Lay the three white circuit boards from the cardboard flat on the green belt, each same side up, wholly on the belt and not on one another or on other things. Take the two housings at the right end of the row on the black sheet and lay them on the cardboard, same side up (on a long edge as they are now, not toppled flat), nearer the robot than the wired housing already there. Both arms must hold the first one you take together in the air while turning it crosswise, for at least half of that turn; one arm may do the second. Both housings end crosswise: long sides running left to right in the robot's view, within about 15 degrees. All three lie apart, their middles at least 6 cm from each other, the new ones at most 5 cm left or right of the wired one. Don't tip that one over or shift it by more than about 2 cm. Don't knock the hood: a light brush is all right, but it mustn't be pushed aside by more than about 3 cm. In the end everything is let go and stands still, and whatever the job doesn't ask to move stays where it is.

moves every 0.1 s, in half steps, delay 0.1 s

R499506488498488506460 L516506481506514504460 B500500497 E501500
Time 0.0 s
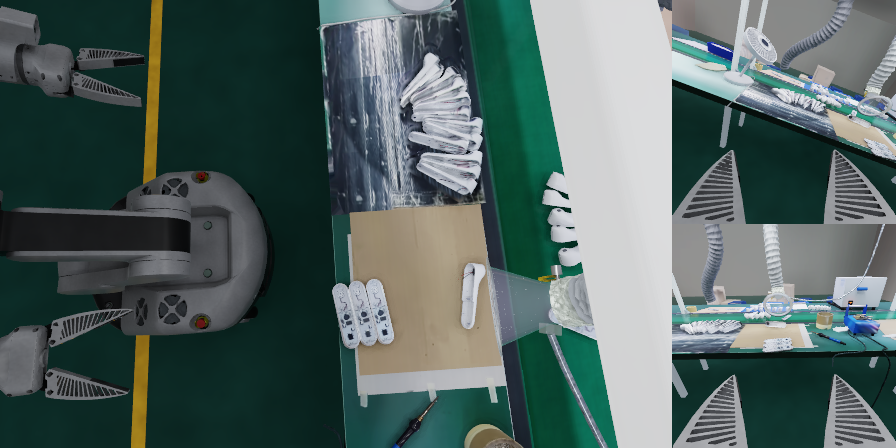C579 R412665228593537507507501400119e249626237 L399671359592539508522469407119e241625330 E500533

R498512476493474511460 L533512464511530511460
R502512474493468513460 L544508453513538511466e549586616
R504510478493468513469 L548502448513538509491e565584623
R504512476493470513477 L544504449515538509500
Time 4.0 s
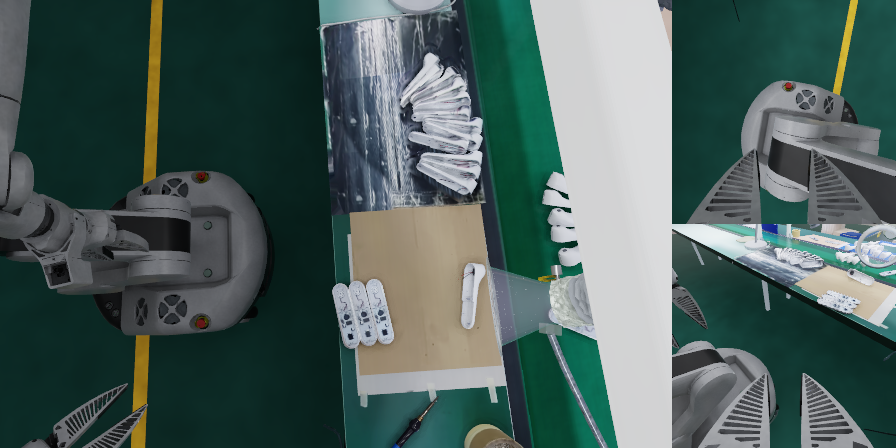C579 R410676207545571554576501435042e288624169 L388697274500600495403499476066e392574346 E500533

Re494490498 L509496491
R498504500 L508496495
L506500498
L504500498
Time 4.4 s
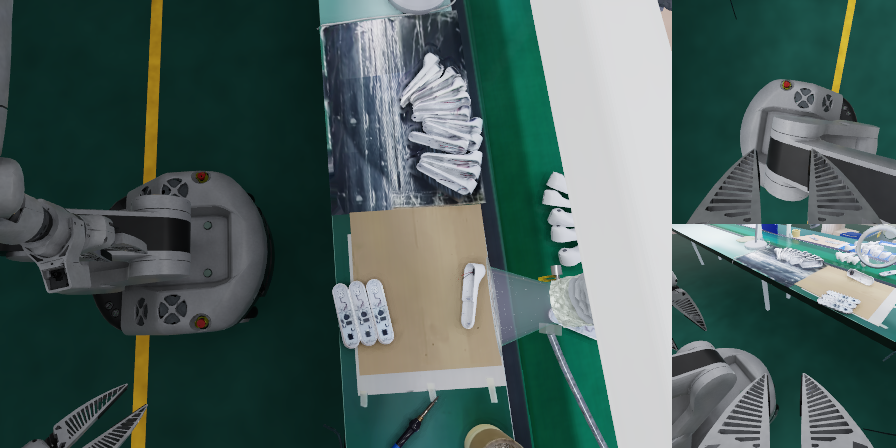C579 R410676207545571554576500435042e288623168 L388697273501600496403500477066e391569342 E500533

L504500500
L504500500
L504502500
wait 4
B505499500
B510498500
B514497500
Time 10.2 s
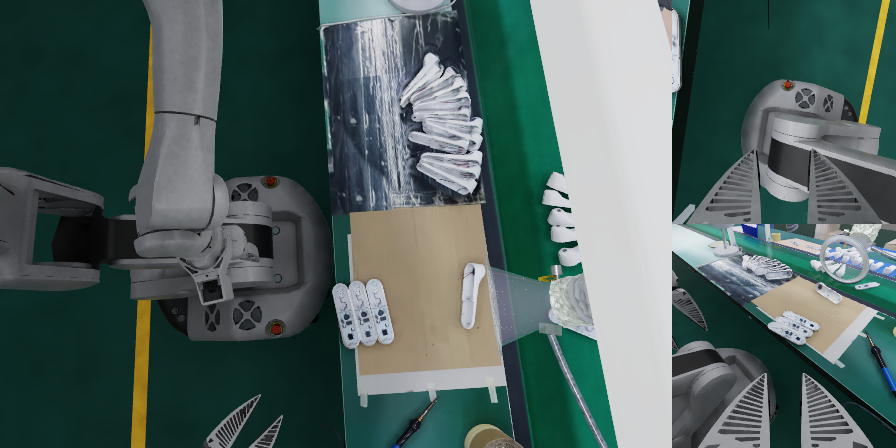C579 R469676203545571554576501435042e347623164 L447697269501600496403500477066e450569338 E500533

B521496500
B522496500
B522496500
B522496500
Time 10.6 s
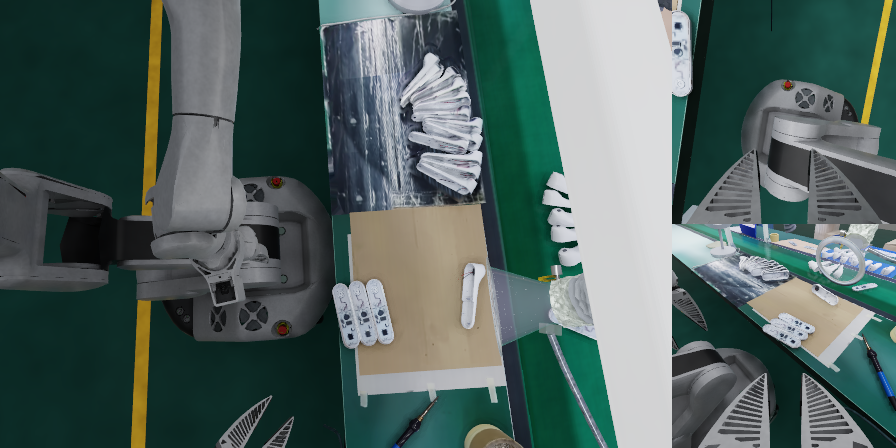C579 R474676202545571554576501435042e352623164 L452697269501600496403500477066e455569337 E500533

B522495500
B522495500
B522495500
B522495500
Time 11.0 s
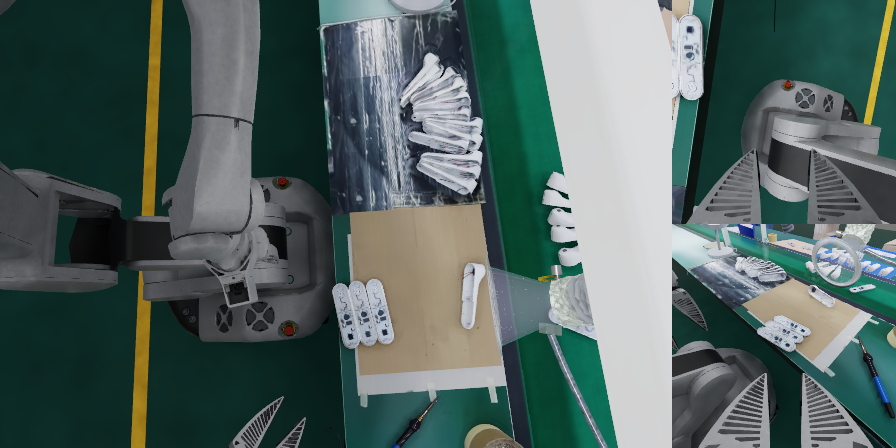C579 R480676202545571554576501435042e358623164 L458697268501600496403500477066e461569337 E500533

B522496500
B522496500
B522496500
B522496500
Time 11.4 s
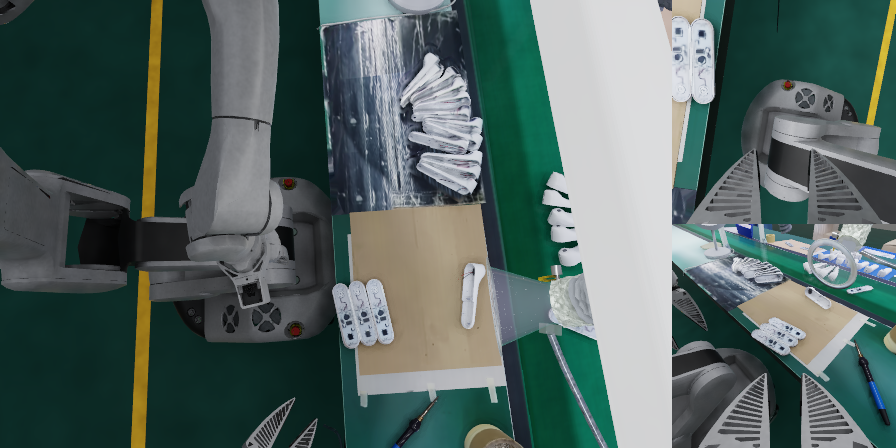C579 R485676201545571554576501435042e363623163 L463697268501600496403500477066e465569337 E500533

B522495500
B522495500
B522495500
B522495500
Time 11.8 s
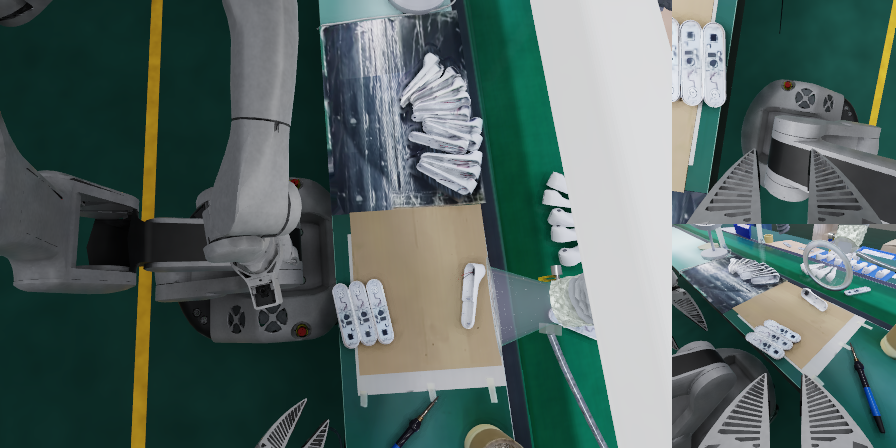C579 R490676201545571554576501435042e368623163 L468697267501600496403500477066e471569336 E500533

B522496500
B522496500
B522496500
B521496500
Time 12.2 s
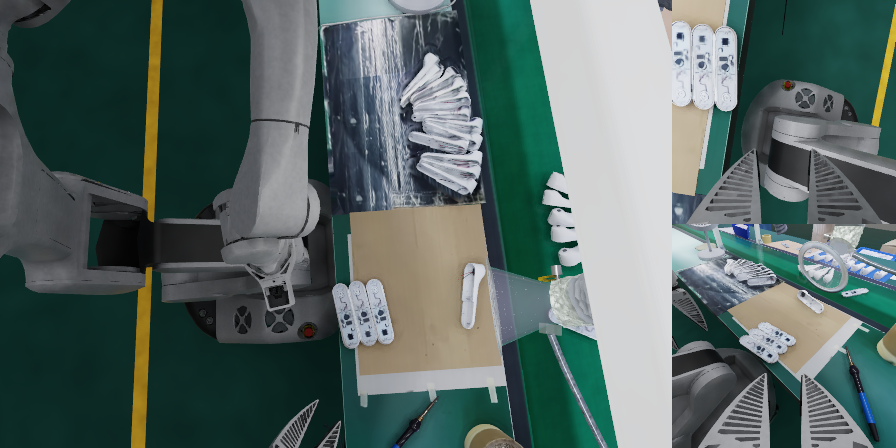C579 R495676201545571554576501435042e373623162 L473697267501600496403500477066e476569336 E500533

B521495500
B521495500
B522495500
B522496500
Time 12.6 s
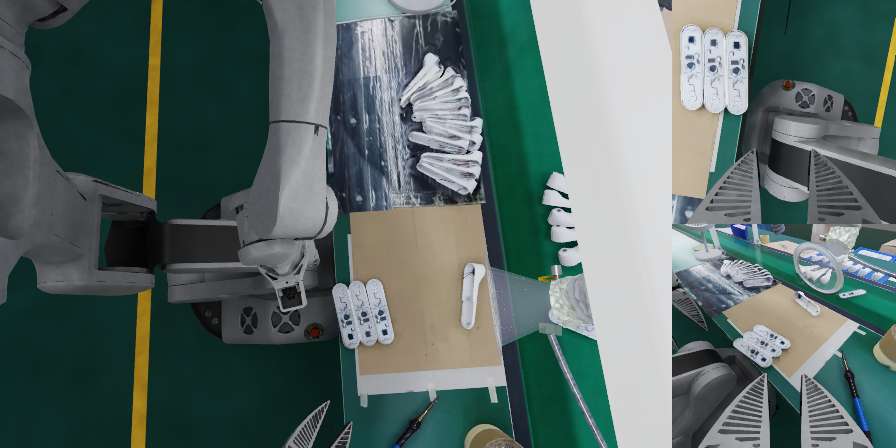C579 R500676200545571554576501435042e379623162 L479697267501600496403500477066e481569335 E500533

B522496500
B522496500
B522496500
B522495500
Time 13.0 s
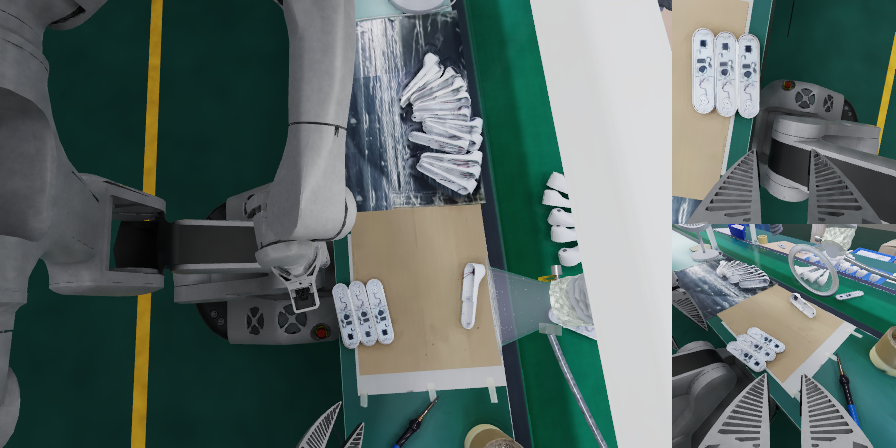C579 R505676200545571554576501435042e383623162 L483697266501600496403500477066e486569335 E500533

B522495500
B522495500
B522495500
B522496500
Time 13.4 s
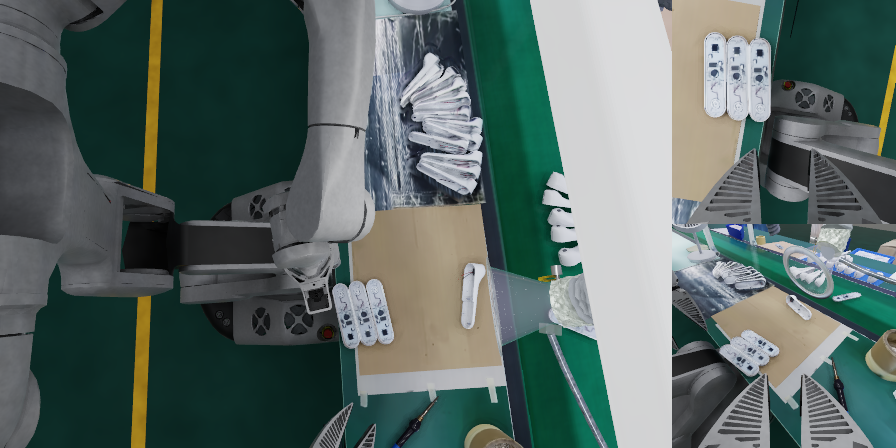C579 R511676200545571554576501435042e389623161 L489697266501600496403500477066e491569335 E500533

B522496500
B522496500
B522496500
B522495500
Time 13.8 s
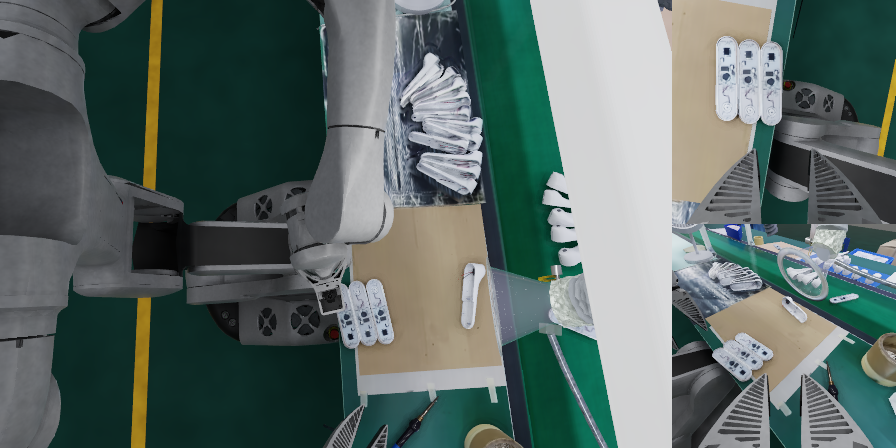C579 R515676199545571554576501435042e393623161 L493697266501600496403500477066e496569334 E500533

B522495500
B522495500
B517496500
B512497500
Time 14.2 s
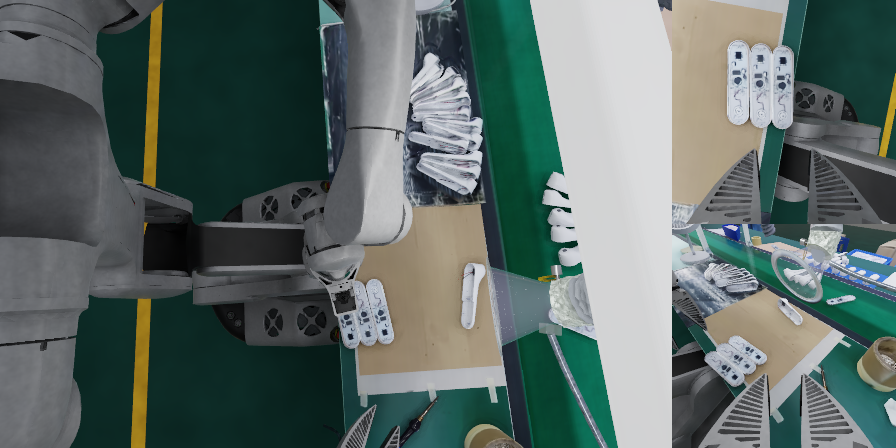C579 R521676199545571554576501435042e399623161 L499697265501600496403500477066e501569334 E500533

B507498500
hold
hold
hold
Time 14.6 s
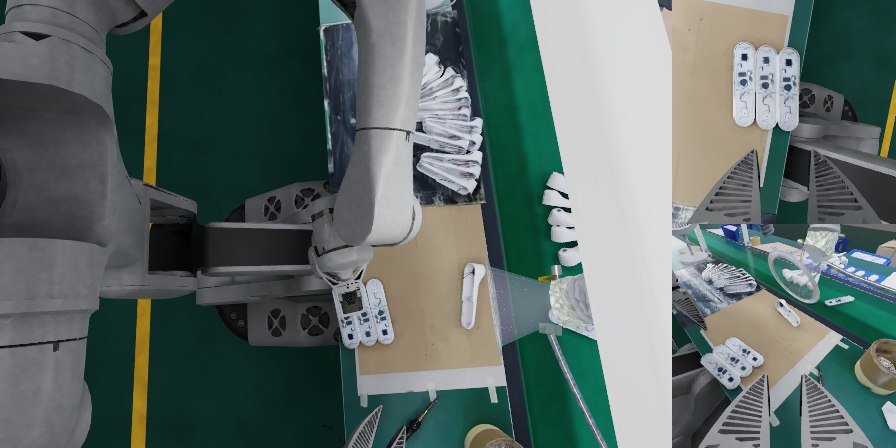C579 R523676199545571554576501435042e401623160 L501697265501600496403500477066e504570334 E500533

hold
L496518498502502500500
L494536496
L491546493502504502500
L489548493e502518476
L490538497e500506480
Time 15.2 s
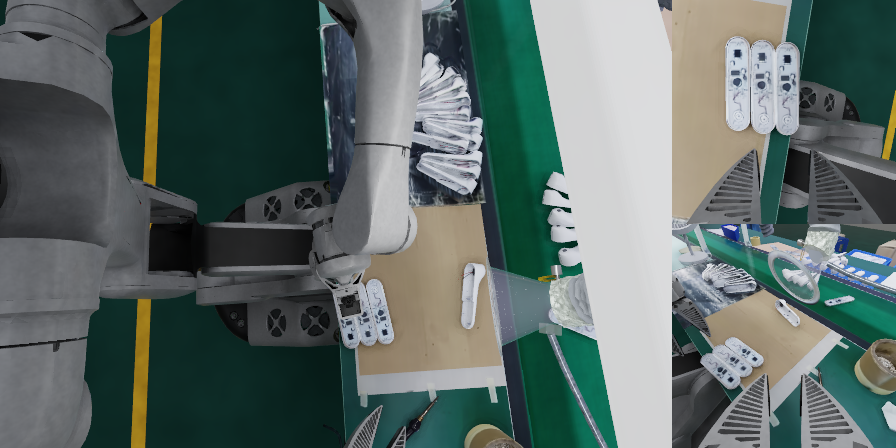C579 R523676199545571554576501435042e401623160 L500704264500600497402500478066e504573331 E500533

L500524494
L506514496
L500512498
L500508500
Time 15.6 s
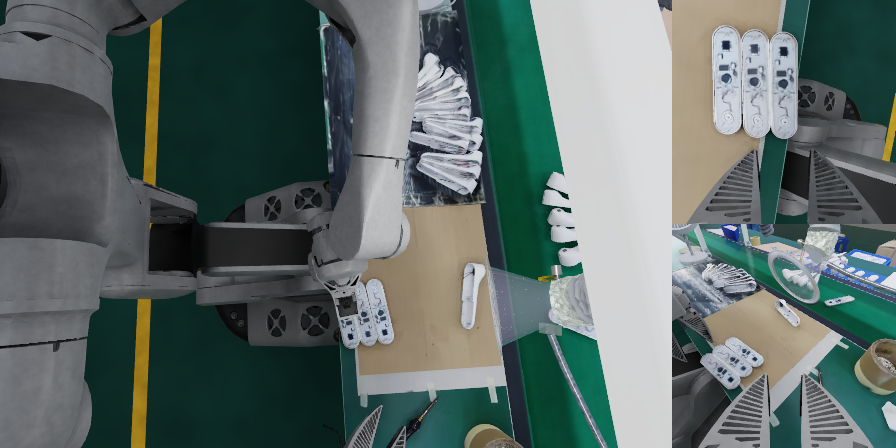C579 R523676199545571554576501435042e401623160 L500709264500600497402499478066e504575329 E500533

L500508500e499490490
L503504492e495486482
L510498481
L513498463
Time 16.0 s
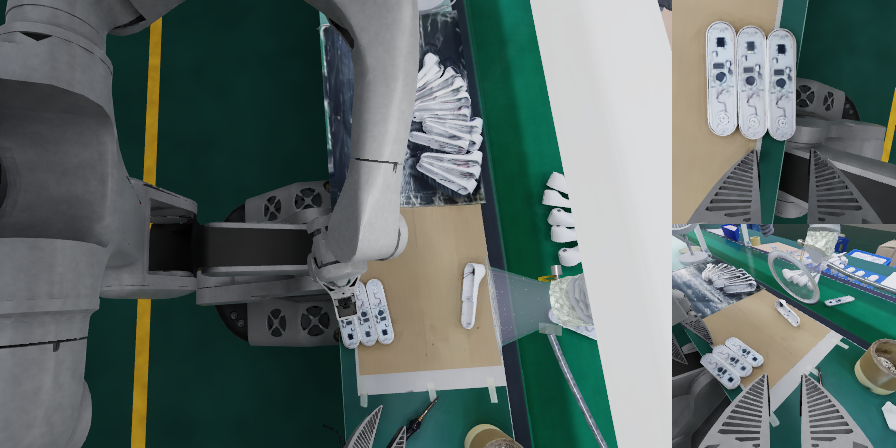C579 R523676199545571554576501435042e401623160 L499710263499600497402499478066e504574326 E500533

L514498449
L511498443
L508500444
L507500464
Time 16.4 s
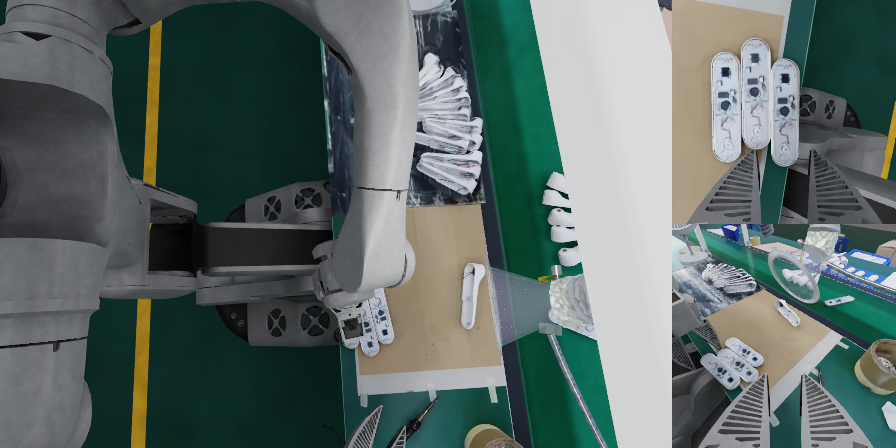C579 R523676199545571554576501435042e401623160 L502710254500600497402499478066e502575318 E500533

L504500470
L506500470e487492465
L505500468e487492465
L510498475
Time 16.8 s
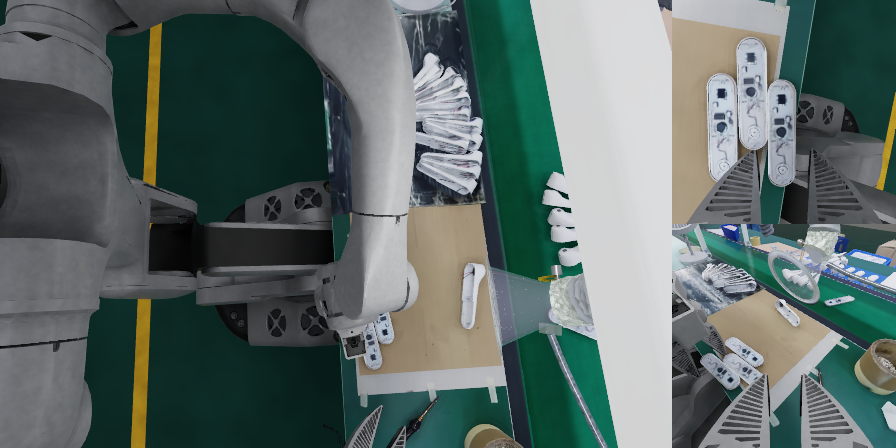C579 R523676199545571554576501435042e401623160 L502710248499600497402499478066e501575313 E500533

L507498489486502495484
L502496502475502492484
L497496510468500493492
L497496510468498495500
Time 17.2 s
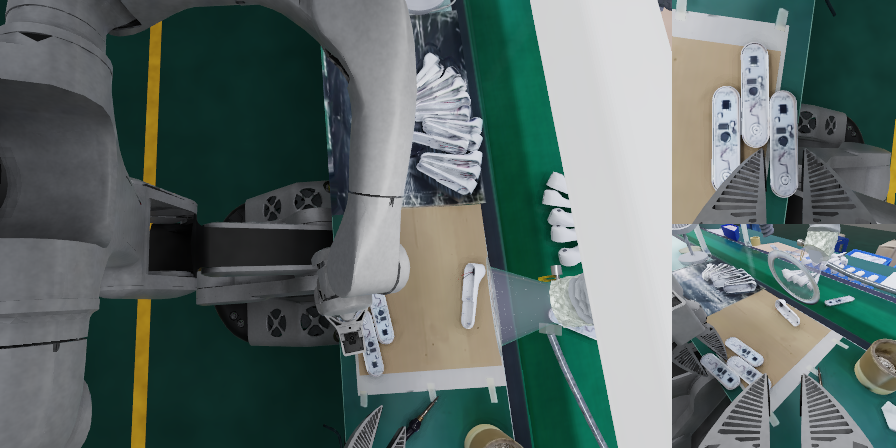C579 R523676199545571554576501435042e401623160 L504710246503599486402500480049e503576321 E500533

L497496510468498495500
L495498512468498495500
L493498511470498496500
L493498511470498496500
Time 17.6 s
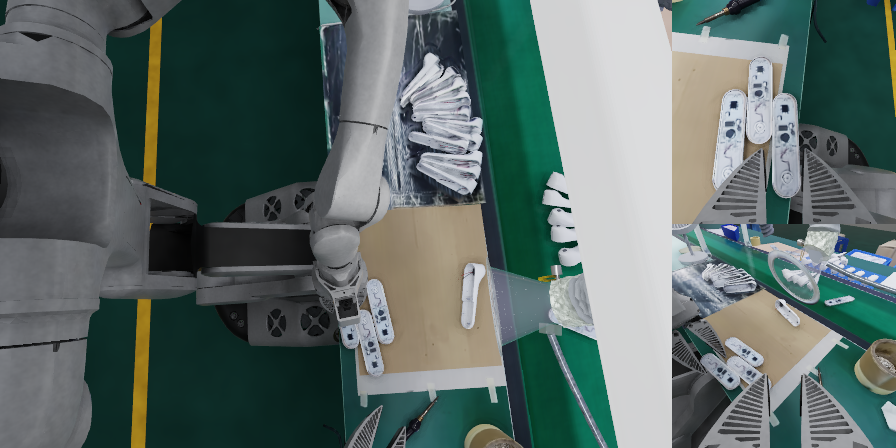C579 R523676199545571554576501435042e401623160 L504709247508593464402501480049e505581343 E500533

L493498508480498498500e487532569
L494500504494498502500e494518530
hold
hold
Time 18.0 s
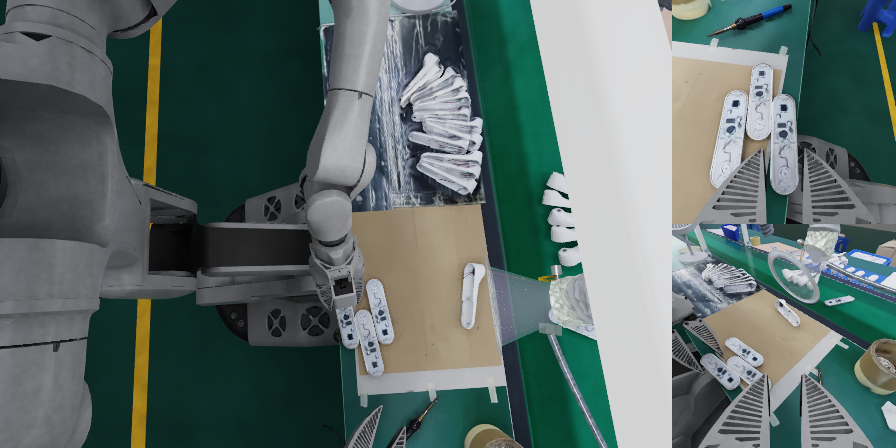C579 R523676199545571554576501435042e401623160 L503709248510588454402500479049e503585355 E500533

hold
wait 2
L498502500
L498502500498500500495
L498500500498500500495
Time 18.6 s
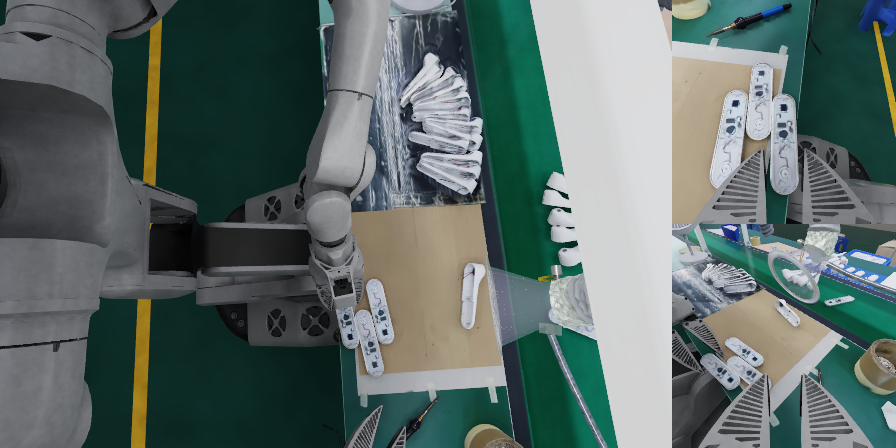C579 R523676199545571554576501435042e401623160 L503709248510589455402500479049e503586355 E500533

L498500500500500500494
L498500500500500500494
L498500500500500500494
L498500502500500500494
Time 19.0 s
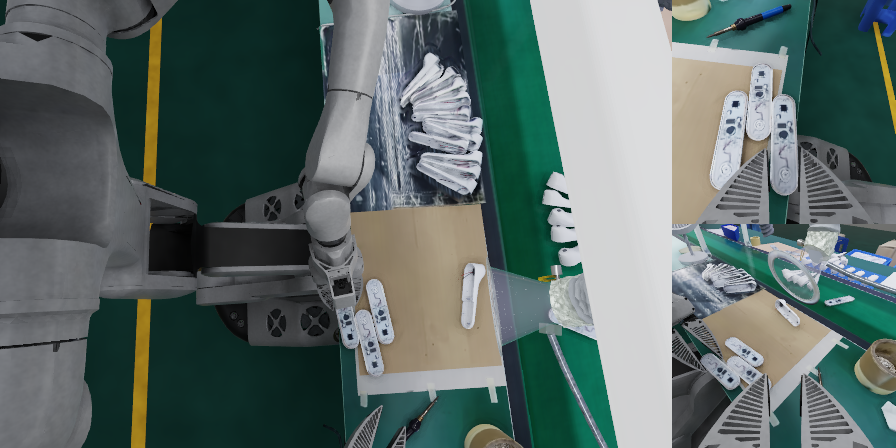C579 R523676199545571554576501435042e401623160 L503709248510588454402500479039e503586355 E500533

L498500500500500500494
L500500500500500500494
L500500500500500500494
L500500500500500500495
